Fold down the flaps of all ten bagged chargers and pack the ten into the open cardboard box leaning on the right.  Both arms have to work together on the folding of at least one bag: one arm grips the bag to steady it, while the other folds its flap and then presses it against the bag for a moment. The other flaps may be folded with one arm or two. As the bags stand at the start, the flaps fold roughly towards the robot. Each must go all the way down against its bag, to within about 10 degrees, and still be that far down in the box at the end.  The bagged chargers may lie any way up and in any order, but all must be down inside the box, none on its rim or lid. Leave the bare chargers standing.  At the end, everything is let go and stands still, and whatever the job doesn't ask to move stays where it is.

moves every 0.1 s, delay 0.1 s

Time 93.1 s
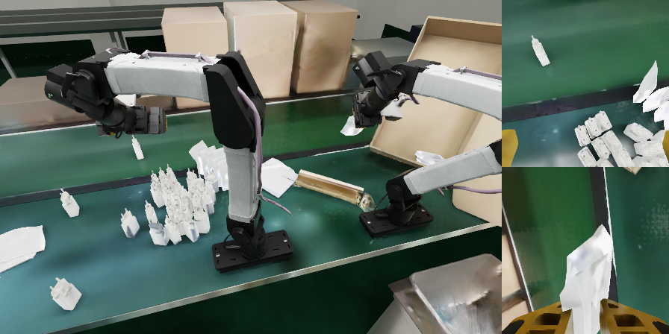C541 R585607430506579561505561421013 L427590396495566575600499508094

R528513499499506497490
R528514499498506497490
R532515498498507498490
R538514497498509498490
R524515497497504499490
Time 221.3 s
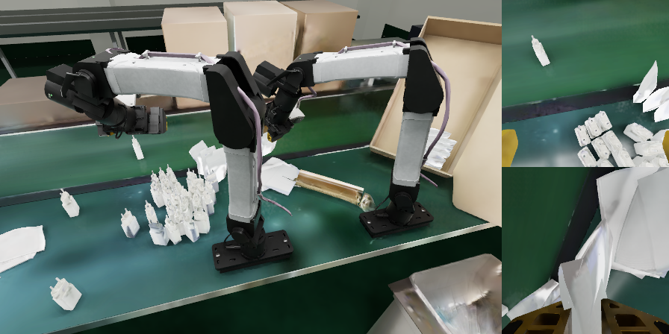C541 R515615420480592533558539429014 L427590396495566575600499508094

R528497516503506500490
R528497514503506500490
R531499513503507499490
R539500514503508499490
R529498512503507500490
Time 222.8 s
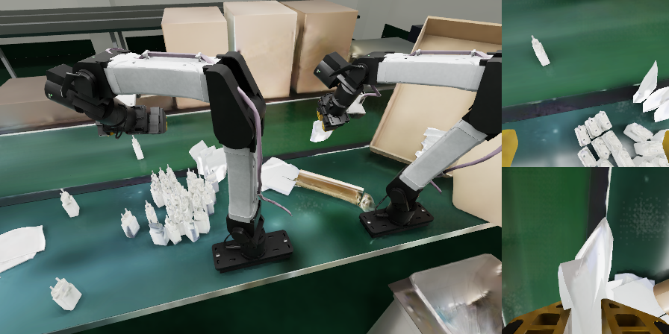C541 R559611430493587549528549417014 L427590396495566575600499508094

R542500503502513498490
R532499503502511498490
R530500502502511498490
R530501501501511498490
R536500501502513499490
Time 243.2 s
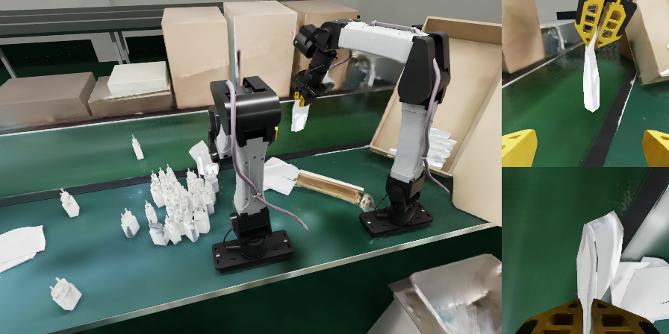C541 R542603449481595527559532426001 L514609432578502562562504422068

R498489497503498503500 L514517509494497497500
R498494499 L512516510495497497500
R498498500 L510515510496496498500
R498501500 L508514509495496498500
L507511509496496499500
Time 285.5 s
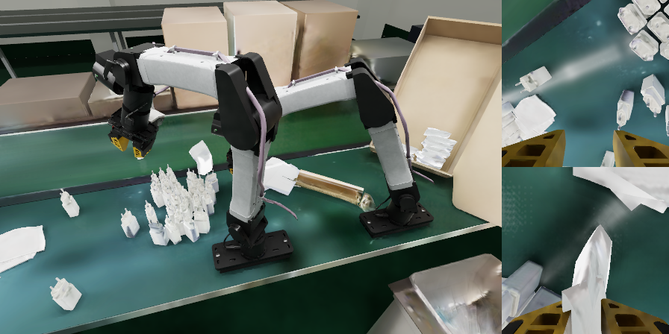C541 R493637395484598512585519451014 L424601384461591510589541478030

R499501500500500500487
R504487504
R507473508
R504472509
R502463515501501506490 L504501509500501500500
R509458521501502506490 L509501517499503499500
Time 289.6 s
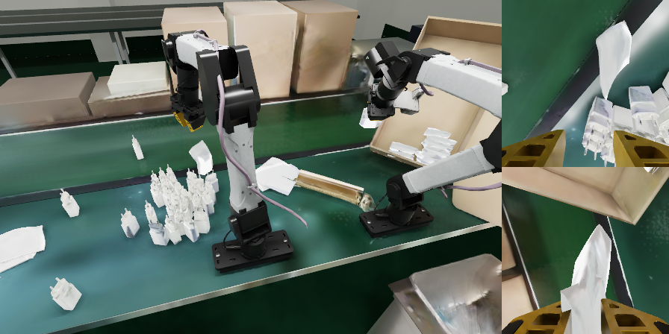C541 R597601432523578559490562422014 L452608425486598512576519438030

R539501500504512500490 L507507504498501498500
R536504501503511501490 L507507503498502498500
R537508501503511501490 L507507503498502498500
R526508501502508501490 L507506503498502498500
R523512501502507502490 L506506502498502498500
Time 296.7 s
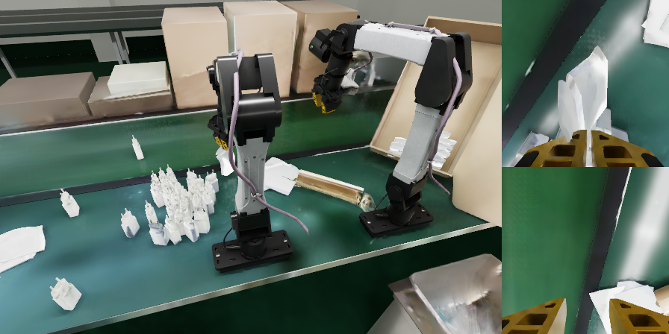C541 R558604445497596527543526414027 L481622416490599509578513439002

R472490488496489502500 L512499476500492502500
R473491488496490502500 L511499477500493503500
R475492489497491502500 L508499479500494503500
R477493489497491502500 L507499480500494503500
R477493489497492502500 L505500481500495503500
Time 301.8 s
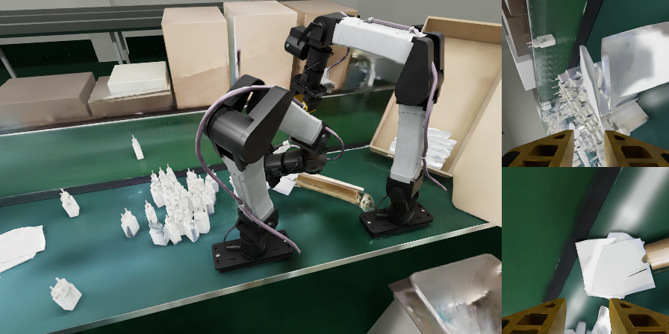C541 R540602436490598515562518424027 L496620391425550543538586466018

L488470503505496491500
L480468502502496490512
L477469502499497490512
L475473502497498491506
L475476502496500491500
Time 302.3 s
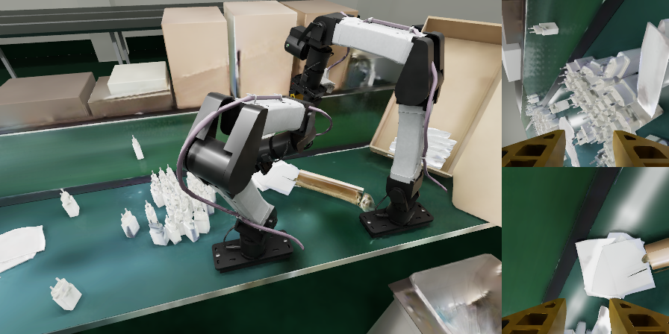C541 R540602436490598515562518424027 L488611390427556539550583474030

L473478501495501491500
L473479500494502491500
R488501490500499499500 L472480500493503491500
R476502481500498499500 L472482501494504491500
R479502484 L483485503496506493500
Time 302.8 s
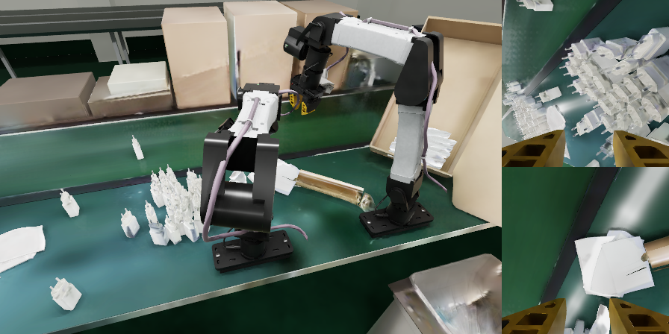C541 R537602434490598514564517426027 L474605389431566528562575477030

R480503484500499499500 L487486504497507493500
R478504484500499499500 L485485505499505493500
R471505478500496498500 L479483505501503492500
R481504486 L487485507501504494500
R481505487501499498500 L484486507501505494500
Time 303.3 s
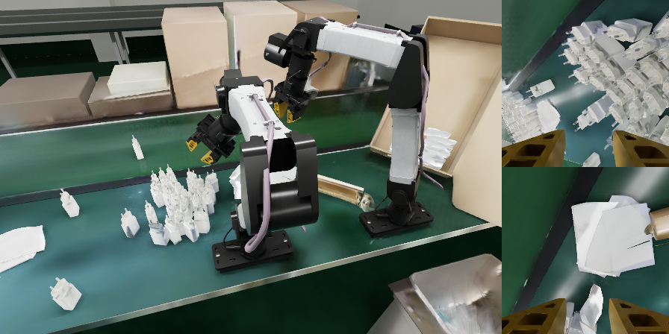C541 R526603425489599511571515431027 L465604387437574522569567474030

R478506485501498499500 L477484507502503493500
R477506483501497499500 L475483506502502493500
R475509481501497498500 L474483507502503493500
R474510482501497498500 L471484508502503492500
R481508487 L478484509504503495500
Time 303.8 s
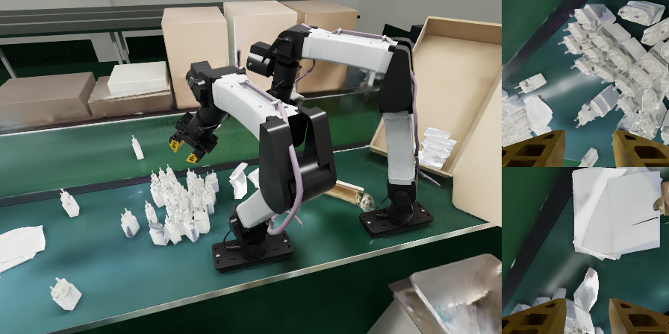C541 R515606416490599510577514437027 L454603385444582515578558474030

R482509488501498499500 L478485509504504495500
R480508488501498499500 L475484508504503495500
R477510485501497499500 L470484506504501495500
R477513484501497498500 L471486506503501495500
R480512487501498498500 L474487505503501495500
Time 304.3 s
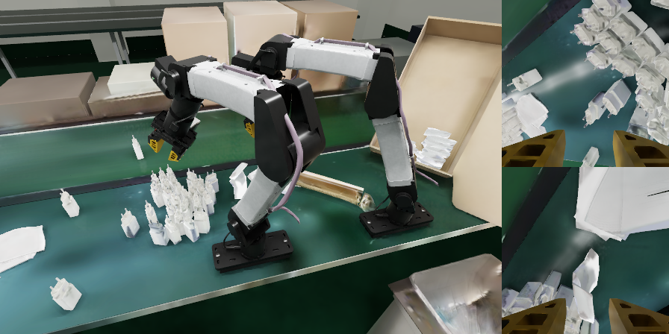C541 R506610408491599508582512444027 L443603384452587510584549476030

R481511489501498499500 L475487505503501496500
R484510490501498499500 L477487505504501497500
R486509491 L478486505504502498500
R487509492501500499500 L479487505504502499500
R487509493501500499500 L479487504504502499500
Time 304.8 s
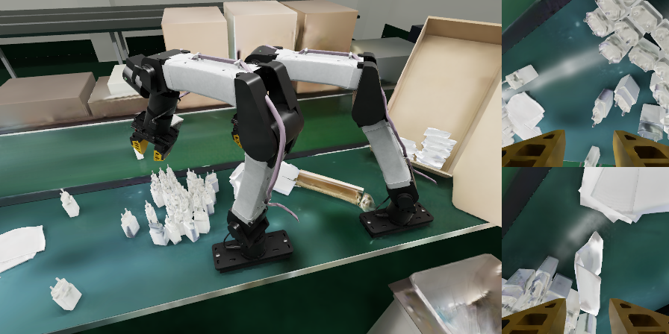C541 R498615402491599507585511449027 L434603383458591507588542478030

R488509494 L479488504504502500500
R489509493 L479488504504502500500
R494507496 L485488505504502501500
R494506497 L485488505505502502500
R494505499 L485487504505502502500
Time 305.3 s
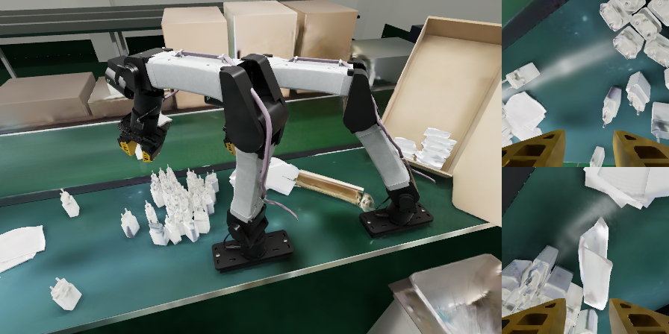C541 R493618398492599506587510451027 L428604383461592506589539478030

R493506498 L483487504505502502500
R496506499 L486487505505502503500
R496505500 L490487506505502503500
R495505500 L492486507505502503500
R494505499 L492486507505502503500
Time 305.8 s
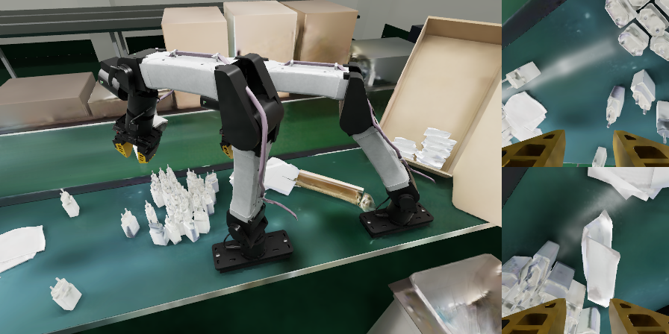C541 R491619397491599506586510451027 L426604382462592506590538478030

R495507498 L492486507505502503500
R497505500 L492486506505501503500
R499503503 L494489505504501503500
R500502504 L497494503503501501500
R501502504 L499497502
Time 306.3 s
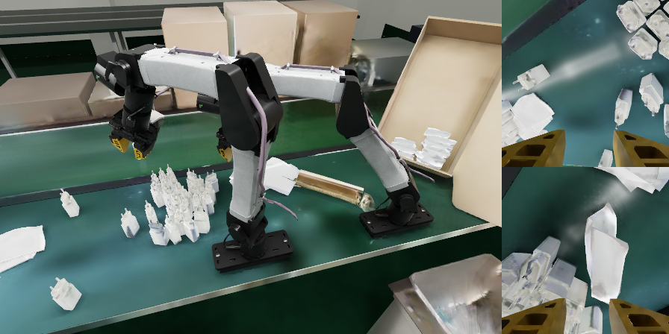C541 R489620395491599506586510451027 L424601383460591509589541479030

R501502504 L499498501
R501502504
R501502503
R500502502
R500502502
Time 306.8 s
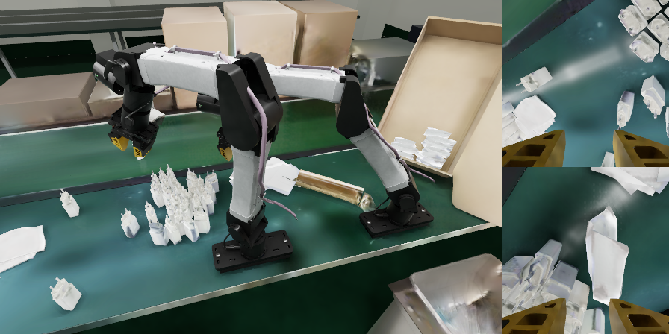C541 R489620396492599507586511449027 L424601384460591511589541479030

hold
hold
hold
hold
R501506501500498501507
R502515502500496501507
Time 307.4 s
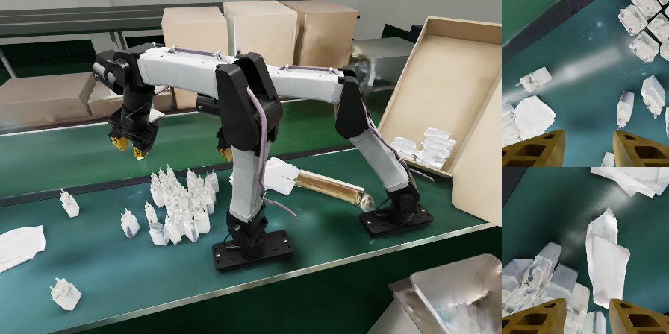C541 R489621396492599508585511449028 L424601384460591511589541479030

R507521500499497499500
R510515499499497499500
R509506499
R508502498
R508499498
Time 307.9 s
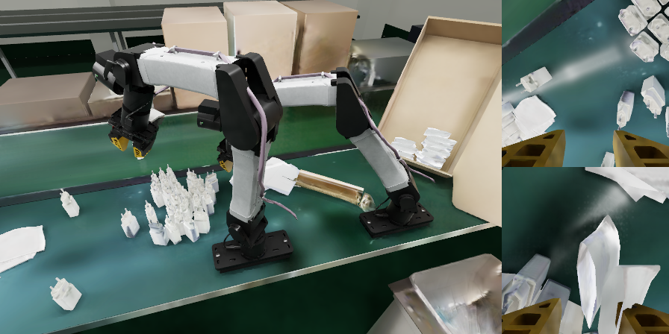C541 R489633396495600507586508450033 L424601384460591511589541479030

R507497499500499503500
R506495499500499504500
R506494499501499505500
R506492499501499504500
R506491500501499505494
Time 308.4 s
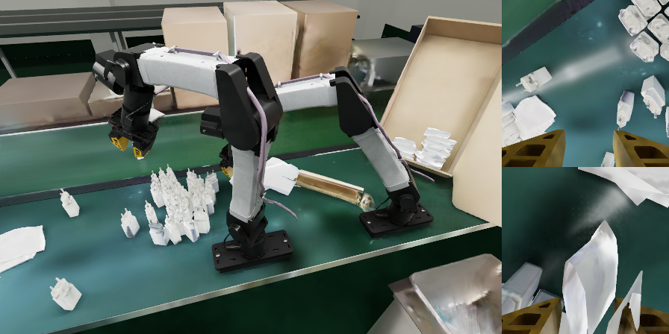C541 R490637396494600507586509450033 L424601384460591511589541479030

R504492500502499506494
R505492500502499505500
R505492500503499505494
R504492500503499506494
R504490500503498505500
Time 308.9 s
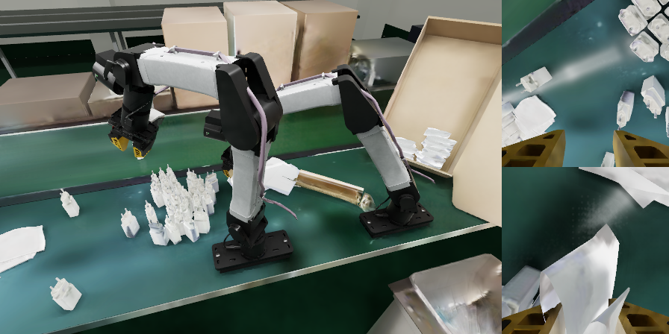C541 R490640396489599509586514450024 L424601384460591511589541479030

R504489499502498504500
R504489499502498503500
R504489499502498502500
R504489499502498502500
R504489499501499502500
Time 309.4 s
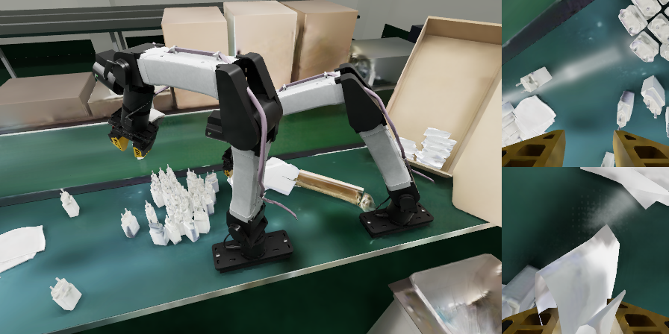C541 R490640396487599510585516451023 L424601384460591511589541479030

R503489499
R501492499
R501497499
hold
R501502499
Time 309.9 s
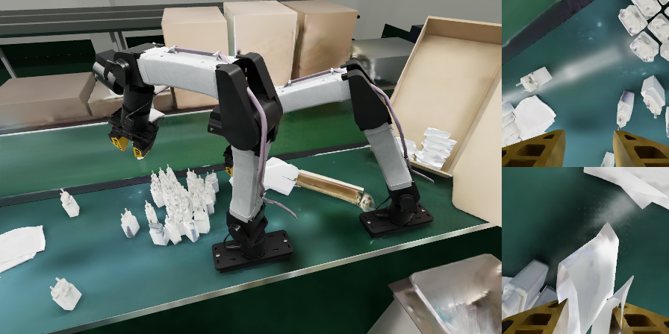C541 R491637396485598511585519452023 L424601384460591511589541479030

hold
hold
R500500500500500500477
R500500499500500500477
R498502501500500501488
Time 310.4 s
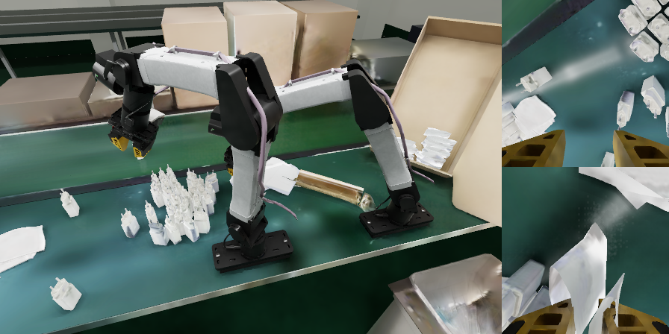C541 R491636396485598511586518452012 L424601384460591511589541479030

R500503501500500500488
R501503501500500499488
R505487505
R509472509
R517454520
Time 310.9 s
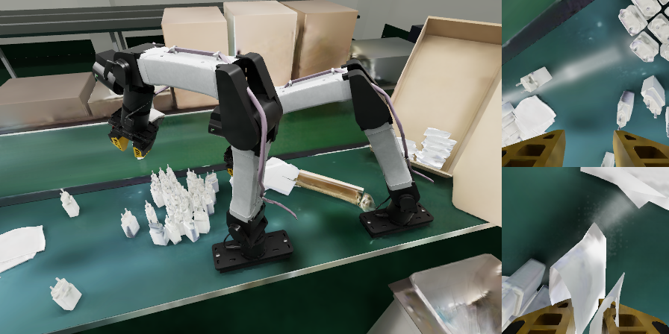C541 R493637395487599511586516452012 L424601384460591511589541479030

R519439530502502506490
R521440536503505509490
R522450533504506509490
R525465528504507505490
R523481519503505501490
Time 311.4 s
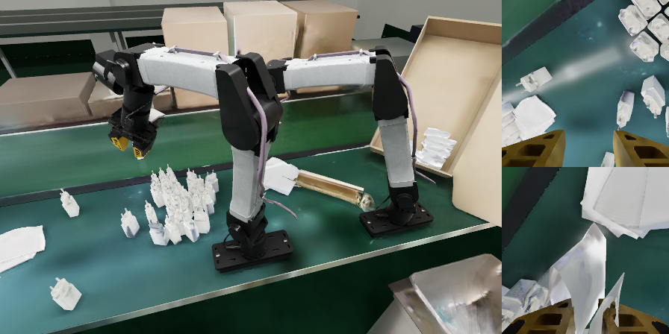C541 R502619405484598514583521449012 L424601384460591511589541479030

R528489521504508500490
R533490523505511500490
R537487527506514501490
R537485529508516503490
R538487528508518503490
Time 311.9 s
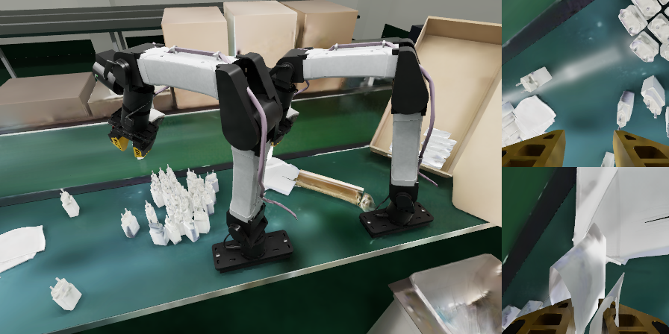C541 R515615413486597520578523441012 L424601384460591511589541479030

R539490526507518502490
R541491525507519501490
R542491524508519502490
R542491523508519502490
R543490521508519502490
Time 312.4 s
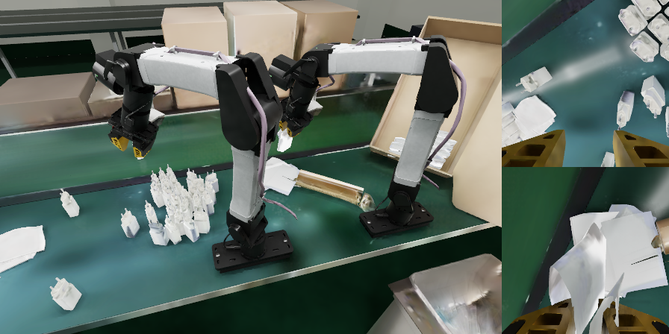C541 R530612421490595531564530429012 L424601384460591511589541479030

R543491520508519502490
R543492519508518502490
R544491517507519502490
R545491516507519501490
R545491514507518501490
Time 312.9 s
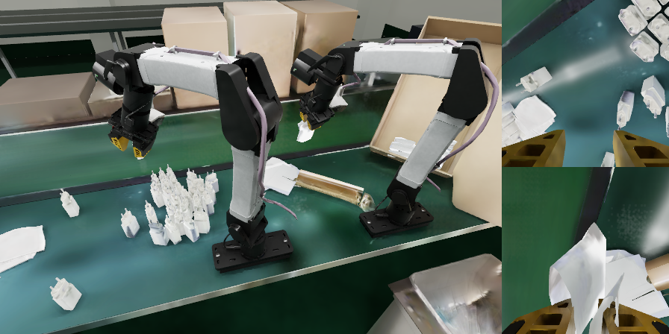C541 R547609428495591541546538420012 L424601384460591511589541479030

R546492513508518501490
R546492512508518501490
R545492511508518501490
R545491510507518501490
R546492509507518501490
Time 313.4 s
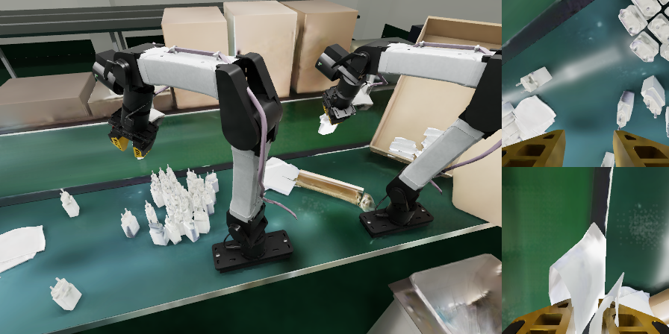C541 R565606431503587549528547416012 L424601384460591511589541479030

R546492508507518501490
R546492506507518501490
R546492506507518501490
R545492505507517501490
R545492505507517500490
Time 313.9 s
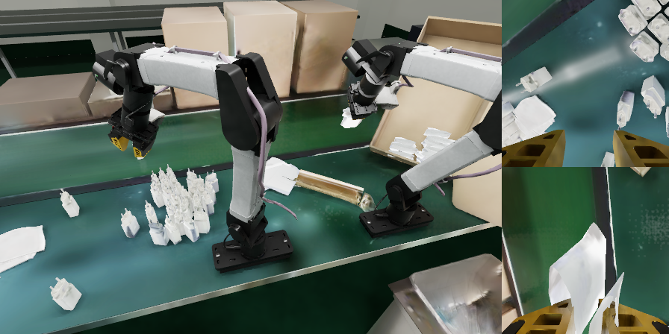C541 R583602433513582555508555417012 L424601384460591511589541479030

R546492504506517500490
R545493503506516499490
R545494502506515499490
R545495502505514499490
R540496501504512500490
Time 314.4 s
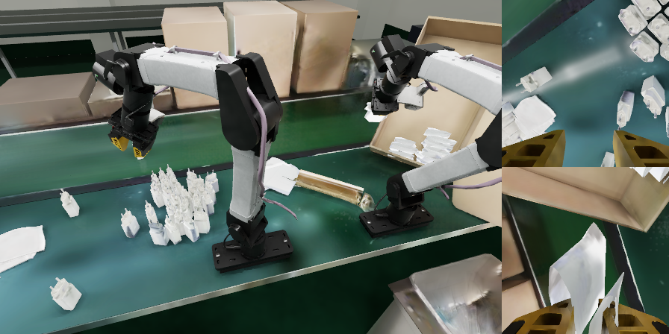C541 R601598435525577559487563424012 L424601384460591511589541479030

R538500501503512500490
R538503502504511501490
R528504502502508501490
R526507502502507502490
R528510504503508502490
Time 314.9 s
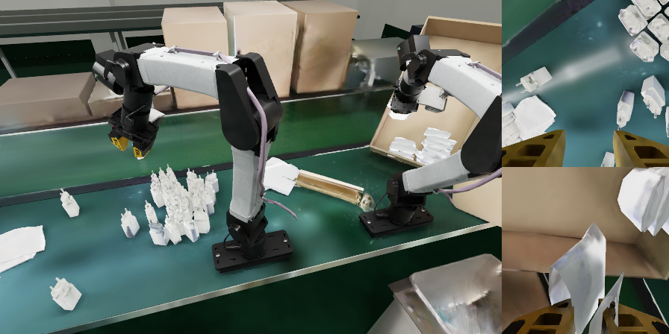C541 R617598436537572559473569433012 L424601384460591511589541479030

R530516504503508502490
R526520504502507502490
R521522504501505503490
R517523505500504503490
R513524505499502502490
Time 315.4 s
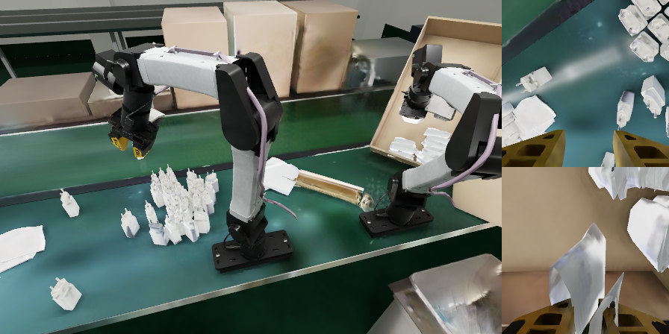C541 R629603437544568558464573442012 L424601384460591511589541479030

R511526506498501502490
R509526505498501502490
R508525505498501502490
R506524505498500503490
R506523505498500502490
